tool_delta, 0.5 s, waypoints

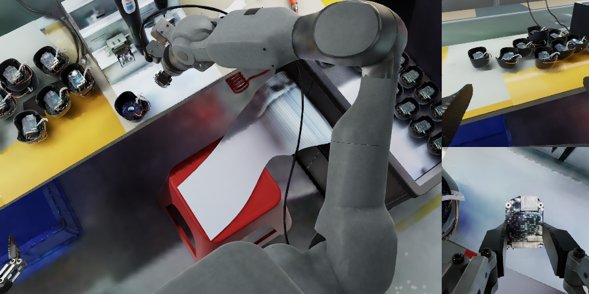R -150 1042 534, -30 94 18, 54 1 84, 35. L -484 914 98, -29 28 92, 95 -1 30, 100. Camera 1089, 0 95 31, 100 0 0

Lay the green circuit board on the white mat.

R492504517499500500489
